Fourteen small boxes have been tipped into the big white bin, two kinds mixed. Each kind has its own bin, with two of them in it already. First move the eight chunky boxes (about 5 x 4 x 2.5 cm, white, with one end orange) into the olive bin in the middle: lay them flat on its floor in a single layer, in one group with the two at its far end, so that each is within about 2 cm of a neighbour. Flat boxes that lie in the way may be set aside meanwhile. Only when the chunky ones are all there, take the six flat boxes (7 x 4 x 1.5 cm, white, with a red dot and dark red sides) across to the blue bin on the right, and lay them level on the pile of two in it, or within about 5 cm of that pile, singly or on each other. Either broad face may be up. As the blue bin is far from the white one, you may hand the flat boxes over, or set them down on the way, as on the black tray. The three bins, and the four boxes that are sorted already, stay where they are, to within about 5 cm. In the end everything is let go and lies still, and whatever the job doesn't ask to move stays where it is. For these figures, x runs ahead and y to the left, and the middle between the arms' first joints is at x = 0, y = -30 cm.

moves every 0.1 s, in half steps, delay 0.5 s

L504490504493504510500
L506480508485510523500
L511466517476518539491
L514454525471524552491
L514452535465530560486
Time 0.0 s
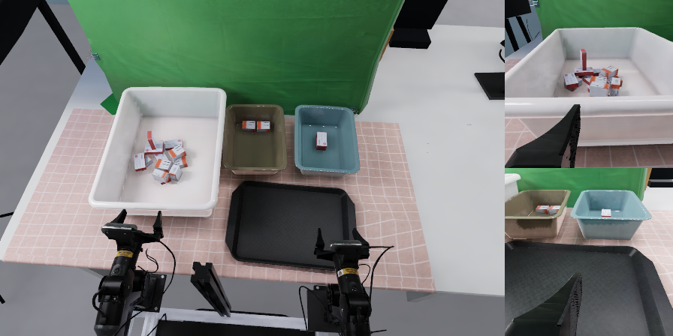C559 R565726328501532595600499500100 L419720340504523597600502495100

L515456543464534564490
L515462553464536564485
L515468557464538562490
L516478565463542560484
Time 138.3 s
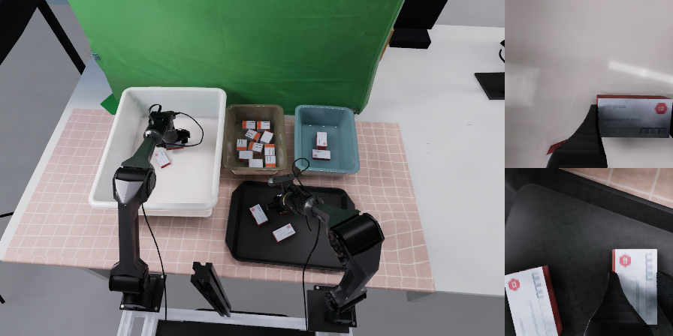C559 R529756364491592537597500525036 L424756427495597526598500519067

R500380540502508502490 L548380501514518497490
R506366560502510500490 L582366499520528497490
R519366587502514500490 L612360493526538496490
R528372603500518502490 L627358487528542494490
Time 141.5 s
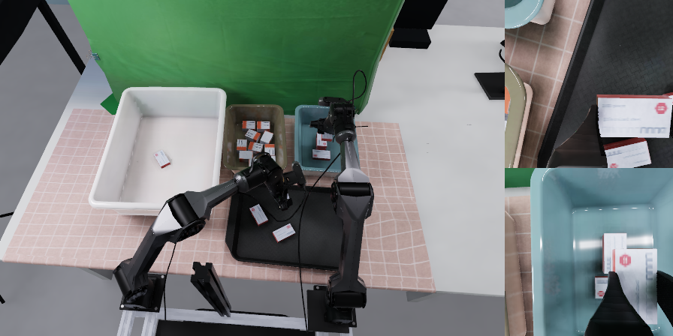C559 R570730424505592539599499490036 L528740362527596508524501403067

hold
R500504498
R500504498
R500504498
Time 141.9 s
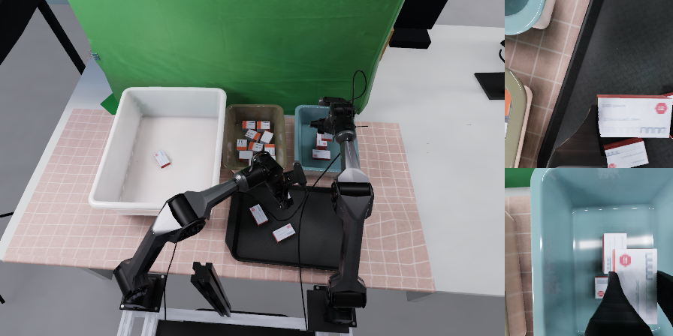C559 R570730424505592539599499490036 L529739362528596507523500403067

R502504498 L502516500504500508490
R502504498 L506532500507498516490
R503516512502500502490 L506556504507500520490
R504530528506500502490 L506574500503502522490
R504550538508500502490 L506572498501502516490
R507562544512500501490 L504564498501500510490
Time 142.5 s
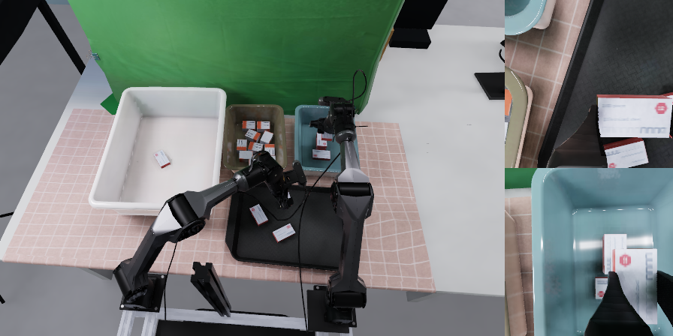C559 R570730424505592540599499490036 L529739362528596507523500403067

R506558536510500501490 L504546500
R508556528506500502490 L506534502
R509542518 L504528500502500500520
R509532514 L502522498502500502520
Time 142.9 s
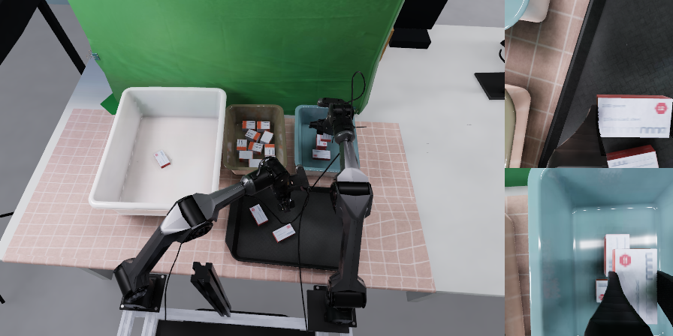C559 R570734426504592539599500490036 L530747363520598509522505403067

R509516510504500500520 L500518496502500502514
R506508508504500500520 L500516496
R506502506504500500514 L498500494
R508502504 L496480494
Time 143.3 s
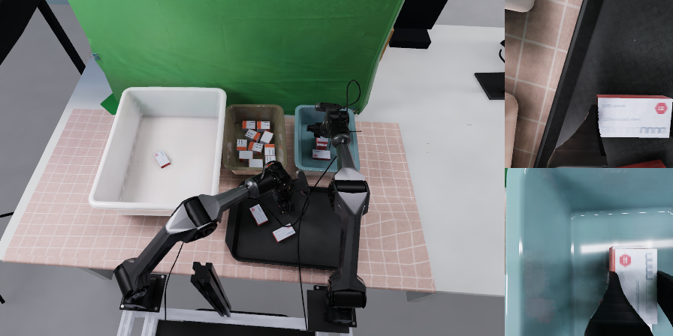C559 R570744430503591542599501490036 L530753363518598509522505403069

R508488500 L490452503502496498496
R506472496 L484424509506490492500
R499448488 L468394536509478483484
R491426479 L453384557511468479485
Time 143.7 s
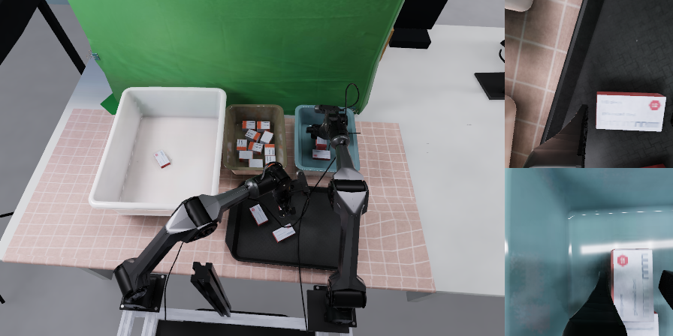C559 R570747431503590543599501490054 L530754363518598509522505403085

R460416460500496500500 L428388578511458479484
R431420444498492498500 L413392589511452479490
R403430422496488498505 L395410594509446483495
R392436408496488498505 L383426597507442488500
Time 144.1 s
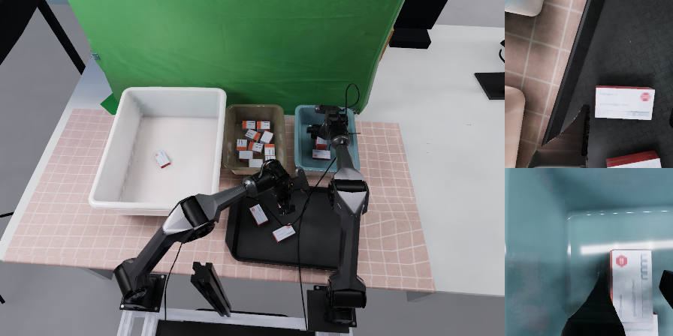C559 R570746431503590543599501490055 L529746364520597510524505403079

R397452392496488498500 L369448596503438490500
R405464385498488498500 L361462592502436492500
R417486377500486498500 L351474585500434494500
R426502372502486498500 L346480579498434494500
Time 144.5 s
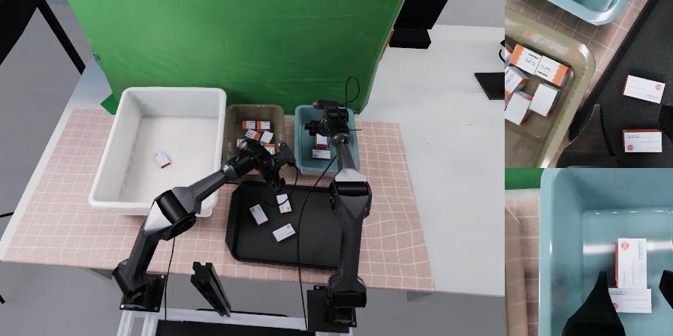C559 R564734425502590543600502493056 L518727376528594521546506412059

R440512367504484498500 L342490569496434494500
R448514365504484498500 L337498562496432494500
R462514360504484498500 L335512550492430496500
R470514358502484500500 L332520542490428497500
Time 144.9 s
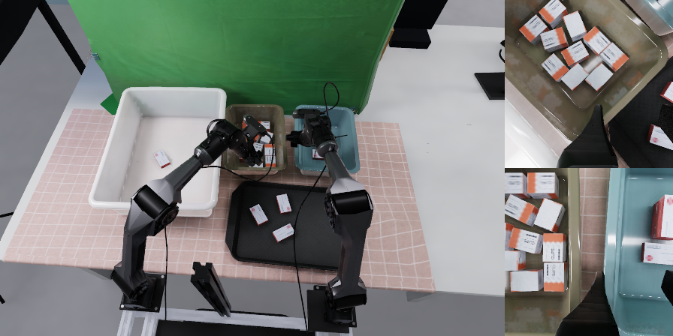C559 R543727404498592538600501502059 L494716394524591533577503436059

R482520369502484500500 L331534530486426497500
R491524382502486500500 L333546518484426497500
R496532430504490500500 L336562506480424497500
R496540474504494500500 L340576497476424497500
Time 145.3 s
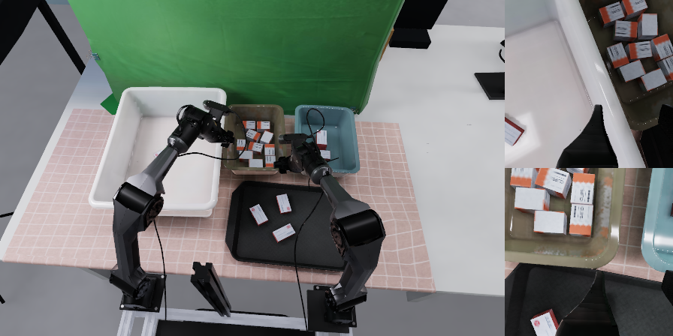C559 R535730383496593537599500510059 L471714404515591537594499465059

R498526500506498500500 L353582487476430497500
R498512506 L364586478476434499500
R500508504 L409582481482456501500
R502506502 L447578489488474501500
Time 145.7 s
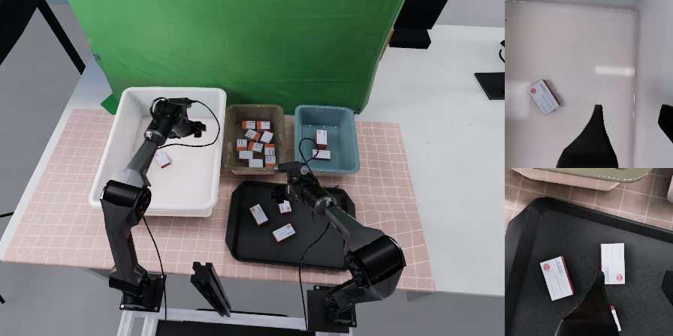C559 R531734360493593535598500519059 L444718410503594535600495507059

R502506500 L478556495494490502500
R502508500 L492534500
R502506500 L496518500
L496514498
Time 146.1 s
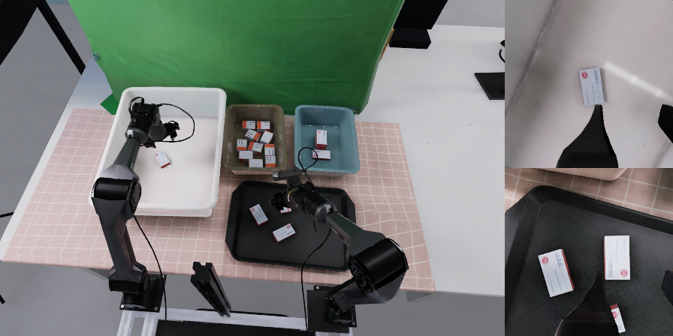C559 R531738359492592538598501520059 L418730409493597522588496548059

L496514498
L496514498
L496510498
L498508498
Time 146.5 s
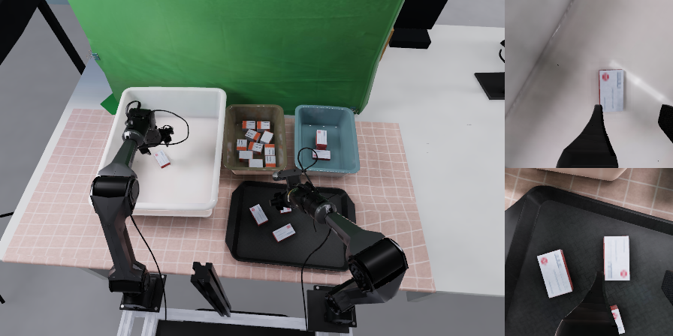C559 R531738359492592538598500520059 L416736408492598519586497551059

L500506500
hold
hold
hold
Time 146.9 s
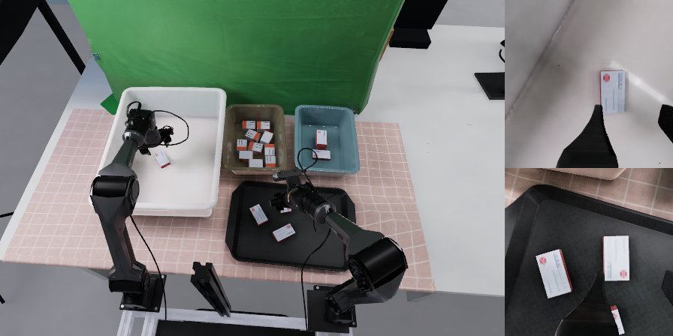C559 R531738359492592538598500520059 L415736408491598519586497552059

hold
hold
R496516508 L500518502494496498500
R493534518 L498536504488492495500
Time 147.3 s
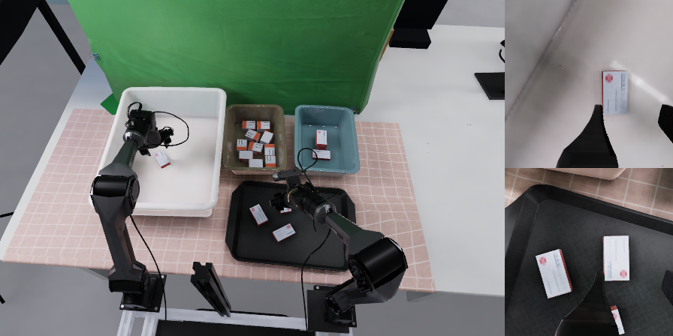C559 R531738359492592538598500520059 L415737408491598519585498552059

R494556526 L496558506488490495500
R494570528 L496570504488490495500
R497568522 L498566504492492496500
R499560518 L496560506498496496500
R501542514 L496544506
R503530512 L496534502
